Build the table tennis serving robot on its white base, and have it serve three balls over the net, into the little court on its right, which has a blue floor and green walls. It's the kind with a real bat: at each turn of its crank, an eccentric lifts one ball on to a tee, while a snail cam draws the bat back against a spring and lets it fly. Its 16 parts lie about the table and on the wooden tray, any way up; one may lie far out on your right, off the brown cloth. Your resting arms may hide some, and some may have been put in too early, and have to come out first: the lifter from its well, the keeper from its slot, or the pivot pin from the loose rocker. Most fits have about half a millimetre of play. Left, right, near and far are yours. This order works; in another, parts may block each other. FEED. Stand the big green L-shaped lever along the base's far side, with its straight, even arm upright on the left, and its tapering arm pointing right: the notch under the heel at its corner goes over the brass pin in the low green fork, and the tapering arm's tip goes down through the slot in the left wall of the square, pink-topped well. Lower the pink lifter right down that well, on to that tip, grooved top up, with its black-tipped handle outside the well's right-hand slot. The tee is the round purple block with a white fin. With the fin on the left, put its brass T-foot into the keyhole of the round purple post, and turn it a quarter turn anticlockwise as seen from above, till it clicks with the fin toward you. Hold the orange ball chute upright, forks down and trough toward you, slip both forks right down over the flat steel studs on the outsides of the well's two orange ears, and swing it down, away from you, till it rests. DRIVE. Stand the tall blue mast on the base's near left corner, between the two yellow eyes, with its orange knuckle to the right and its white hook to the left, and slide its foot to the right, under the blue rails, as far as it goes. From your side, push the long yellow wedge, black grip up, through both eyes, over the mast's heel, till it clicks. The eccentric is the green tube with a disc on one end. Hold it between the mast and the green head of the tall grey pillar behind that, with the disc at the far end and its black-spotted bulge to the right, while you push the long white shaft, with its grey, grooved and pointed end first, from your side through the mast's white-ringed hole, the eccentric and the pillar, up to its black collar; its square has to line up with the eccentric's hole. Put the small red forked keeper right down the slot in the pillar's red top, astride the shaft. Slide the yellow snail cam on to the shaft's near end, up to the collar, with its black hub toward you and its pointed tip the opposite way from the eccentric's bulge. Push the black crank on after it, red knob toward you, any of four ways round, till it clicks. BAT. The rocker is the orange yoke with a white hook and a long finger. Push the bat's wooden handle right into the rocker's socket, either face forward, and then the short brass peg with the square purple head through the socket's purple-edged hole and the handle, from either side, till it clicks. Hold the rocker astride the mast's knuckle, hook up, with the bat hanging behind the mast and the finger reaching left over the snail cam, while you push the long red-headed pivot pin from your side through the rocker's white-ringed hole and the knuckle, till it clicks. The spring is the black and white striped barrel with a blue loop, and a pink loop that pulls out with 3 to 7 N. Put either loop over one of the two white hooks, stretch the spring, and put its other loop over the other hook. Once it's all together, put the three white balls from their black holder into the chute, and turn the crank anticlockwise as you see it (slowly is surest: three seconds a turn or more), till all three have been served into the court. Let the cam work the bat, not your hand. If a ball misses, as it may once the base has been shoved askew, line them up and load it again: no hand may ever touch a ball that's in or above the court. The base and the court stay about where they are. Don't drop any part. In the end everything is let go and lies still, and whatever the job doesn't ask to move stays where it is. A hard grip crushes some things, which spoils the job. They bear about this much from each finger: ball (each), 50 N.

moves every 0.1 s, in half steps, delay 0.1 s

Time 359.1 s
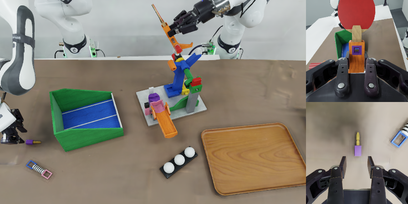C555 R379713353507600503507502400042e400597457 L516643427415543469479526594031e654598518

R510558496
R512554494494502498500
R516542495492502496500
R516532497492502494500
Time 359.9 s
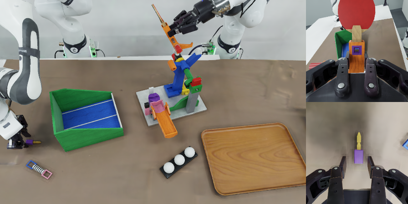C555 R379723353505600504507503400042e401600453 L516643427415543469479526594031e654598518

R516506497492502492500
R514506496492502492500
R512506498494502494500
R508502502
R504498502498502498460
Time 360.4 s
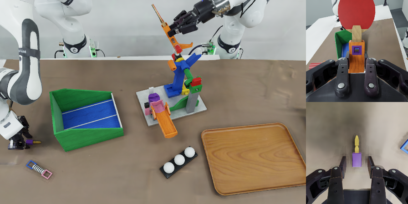C555 R380724353508600501507500400042e401600453 L516643427415543469479526594031e654598518

R502496502498502500460
R502494502500500500460
R502494502500500500475
R504494504500500500484
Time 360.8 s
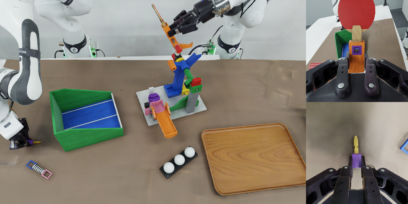C555 R380724352508600500506500400016e401600453 L516643427415543469479526594031e654598518

R502494504500500500484
R502494504500500500484
R500496504
hold
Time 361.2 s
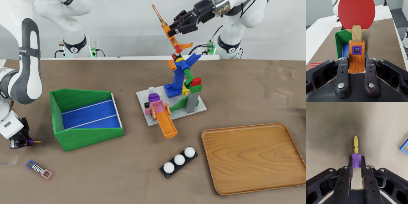C555 R380723353508600500506499400016e401599453 L516643427415543469479526594031e654598518

hold
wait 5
R500480500 L486504494502498496490
R502460500 L474506485502498492490
R502424502 L455512477507496484490
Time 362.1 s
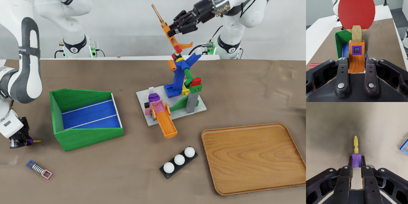C555 R381723353508600500506499400016e401599454 L516643427415543469479526594031e653597518

R500396504 L441520468511492476490
R506364510500500494490 L429526460513490470490
R512342514500500490490 L425532454513490466490
R533336529499500484490 L431532454513492468490
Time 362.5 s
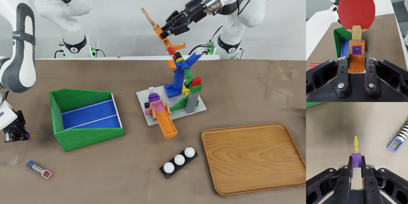C555 R383705353513599498507497400016e399594463 L507645423421554469479524595031e639591518

R553338540497498478490 L439528456511492474490
R580354555497498472490 L461518469509494482490
R606370566497496466490 L483510481504496490490
R628394578497494462490 L498504492502498494490
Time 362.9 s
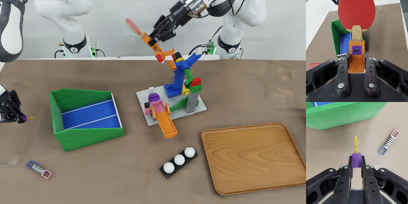C555 R390684358523597496509494401016e397588475 L499648419427562470479522595031e625586517

R639410587495494460490 L508502498
R645426593495492460490 L510500502
R649436597497492460490 L510500502
R651446601497492460490 L510500502
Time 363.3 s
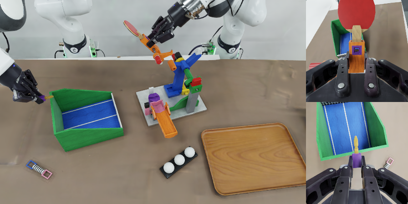C555 R413668371544590495512489401016e395585491 L498648418428563469479522595031e623586516

R653452601497490462490 L508500502
R653460601499490462490 L508498504
R653464601499490462490 L506498504
R653472597499490462490 L506498504
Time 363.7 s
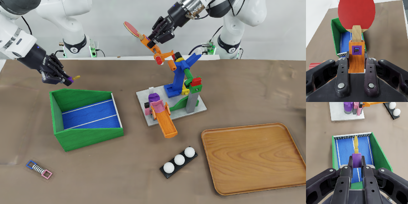C555 R437662386561580499516486402016e393584504 L498649417429564469479522595031e623586516

R653478595497492462490 L506498504
R651486589497492464490e486508558 L504500504
R647490587497492466490e488508548 L504500504
R636496576497494468490 L502502504
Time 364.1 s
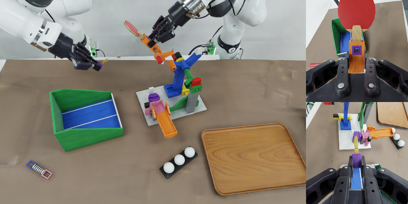C555 R461659401574567504519484403016e391585512 L499648418429564469479522595031e624586517

R624498566499494472490 L502502504
R602500551499496476490
R589500541499498480490
R567484526498500486490
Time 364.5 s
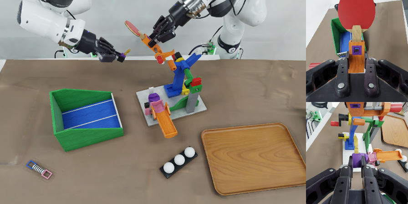C555 R479660411582557507522481404016e390585514 L499648418429564469479522595031e624586517

R555470518498502490490
R536468507498502492490
R520472501498504494490
R510478494500506496490
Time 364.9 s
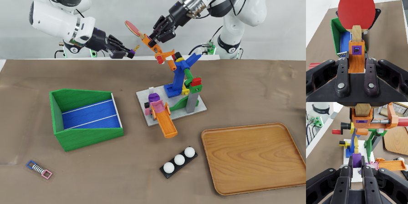C555 R484659414583555508523480405016e390585515 L499648418429564469479522595031e624586517

R508482492500506496490
R508484492502506496490
R508486492502506496490
R508486494
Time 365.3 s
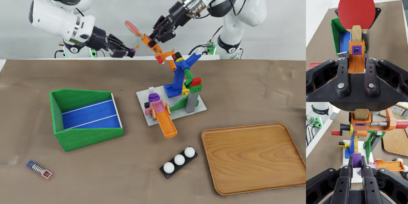C555 R485658413584555507522479405016e390585515 L499648418429564470479522595031e624586517

R506490496
R504492498
R502496498
hold
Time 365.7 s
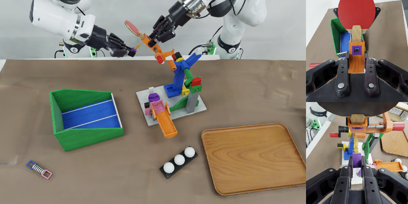C555 R485657413584554506520480404016e389586516 L499648418429564470479522595031e624586517

hold
hold
R506500500500498496490
R512500502502498494490
R514502504502498494490
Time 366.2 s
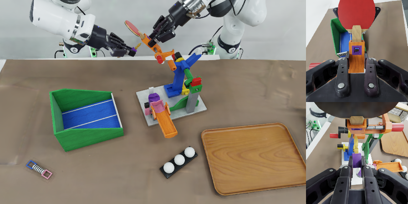C555 R486656413585553506519480404016e389586516 L499648418429564470479522595031e624586517

R514502504
R512502504
R508504502
R504506500
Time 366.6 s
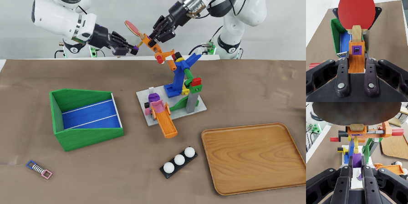C555 R488655414586551507519481404016e389586515 L499648418429564470479522595031e624586517

R502506498
R502506498
R502506498
R502506498
R502506498
R502506498
R502506498
R502506498
R502506498
R502506498
R502504498
R500504498
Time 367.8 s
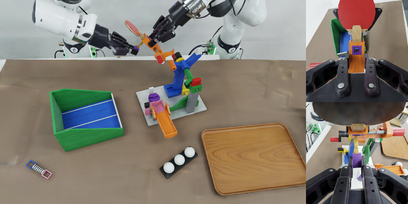C555 R488656414586551507520481404016e389586515 L499648418429564469479522595031e624586517

hold
hold
hold
hold
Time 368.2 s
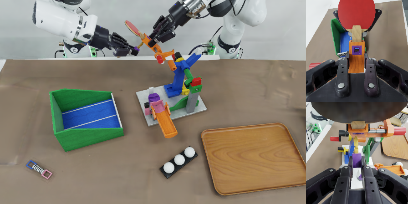C555 R488656414586551507520480404016e389585515 L499648418429564469479522595031e624586517

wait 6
R502498500
R504496500
R506494500
R506494502
R508494502
R508494502
R508494504
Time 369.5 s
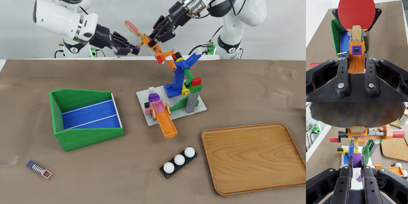C555 R489655414586551507520479404016e390585515 L499648418429564469479522595031e624586517

R508494504
R508494504
R508494504
R508492504
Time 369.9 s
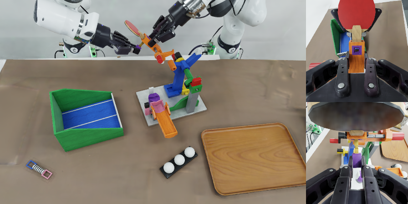C555 R490654414586551507521479404016e390585515 L499648418429564470479522595031e624586517

R510492506
R512490506
R514488508
R516486511
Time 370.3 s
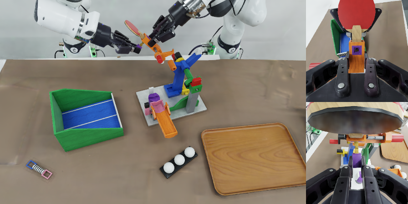C555 R491653414586551507521478405016e390585515 L499648418429563470479522595031e624586517

R516486511
R514488510
R516486511
R520482513
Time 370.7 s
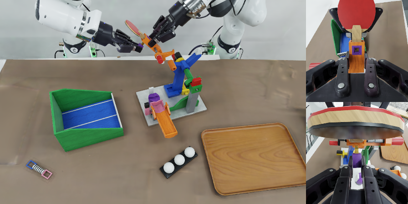C555 R492653415586551507521479405016e390585515 L499648418429563469479522595031e624586517

R520480515
R521478517
R521478517
R519480517
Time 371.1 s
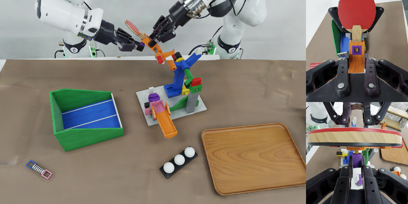C555 R493651415586551507521479405016e390585515 L499648418429563469479522595031e624586517

R523476519
R500500500500500500490 L496502502
L496502504
L496502504
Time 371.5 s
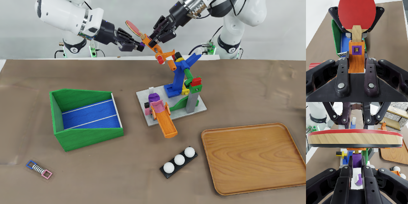C555 R493651415586551507520479404016e390585515 L500648417429563469478522595031e624586517

L496502504
R502496506 L496502504
R504494510500498498490 L496502504
R504492510 L496502504
R508490512 L496502504
R512486514 L496502504
R515482517500496496490 L496502504
R517478519 L496502504
R521474521500496496490 L496502504
R523470523502496496490 L496502504
R527466523502496494490 L496502504
R531462525502496494490 L496502504
R531462525502496494490 L496502504
R531462525502496494490 L496502504
R531462525502496494490 L496504504
R531464525502496496490 L496504504
R531464525502496496490 L496504504
R531464525502496496490 L496504504
R531464525502496496490 L496504504
R531464525502496496490 L496504504
R527468523 L496504504
R525472519 L496504504
R521476517500498498490 L496504504
R518480513 L496504504
R516484511 L496504504
R512488506500500500490 L496504504
R500500500 L496504504
L496504504
L496504504
L496504504
R502496502506498504490 L496504504
R504492502510494510490 L496504504
R508494500512492510490 L496504504
R514496498512492510490 L498504502
R516498503508496508490 L498504502
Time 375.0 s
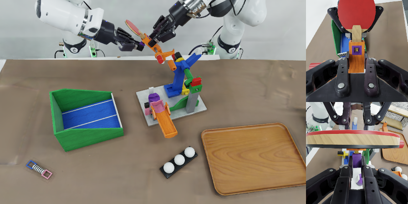C555 R493651415585552510523481405016e391585514 L499648418429563469478522595031e624586517

R516500509506500506490 L498504502
R512498514500504504490 L496504504
R507494518496508502490 L494502506
R505490518492512500490 L494502506
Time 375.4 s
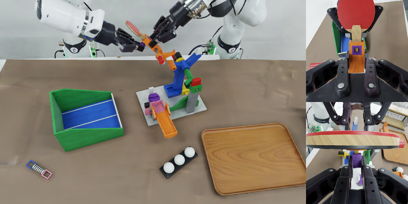C555 R494651414584553510524481405016e391585513 L500648417429563469478522595031e624586517

R501484516488516498490 L494500506
R502480512488514498490 L492498506
R502476508490512496490 L492498506
R506478504494508496490 L494498504
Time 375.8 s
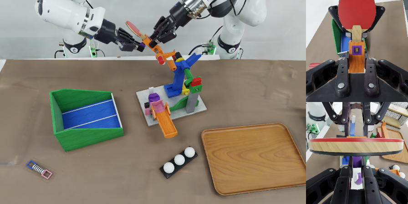C555 R494651415584553504519477404016e390586516 L500648417429563469478522595031e624586517

R510480498498504498490 L494500504
R516486501502500500490 L496502504
R520488503506496502490 L496502504
R520492507510492502490 L496502504
R522494513514488504490 L496502504
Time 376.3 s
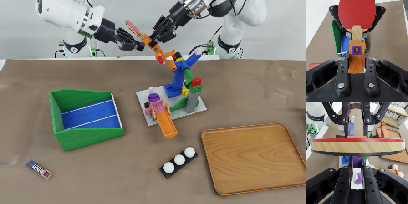C555 R494651414585553504519478404016e390586516 L500648417429563469478522595031e624586517

R517492517514488506490 L496502504
R513490520514488506490 L496502504
R509486518510494506490 L494500504
R506484514506496506490 L494500504
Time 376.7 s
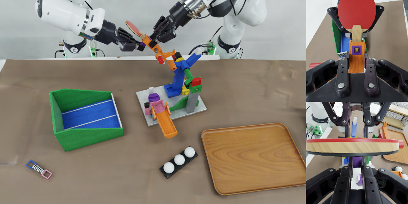C555 R494651415584553510522481404016e391585514 L500648418429563469478522595031e624586517

R508484510500502504490 L496500504
R510486506496506502490 L496500504
R514482508496506502490 L496500504
R518478511496506502490 L496500504
R516480513 L494500504
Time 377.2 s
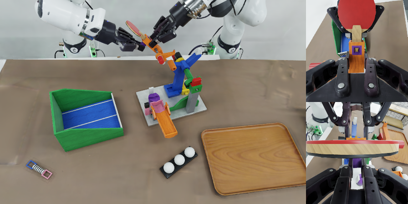C555 R494651415584553509522481404016e391585514 L500648417429563469478522595031e624586517

R516480513 L494500506
R514480514 L492500508
R514480514 L492500508
R514480514 L492500508
R514480514 L492500508
R514480514 L492500508
R514480514 L492500508
R513476520500502500490 L492500508
R513474524 L492500508
R513472528500500498490 L492500508
R515468531 L492500508
R519466531 L492500508
R521462533500500496490 L492500508
R525460535 L492502508
R527458535 L494502508
R531456537 L494502508
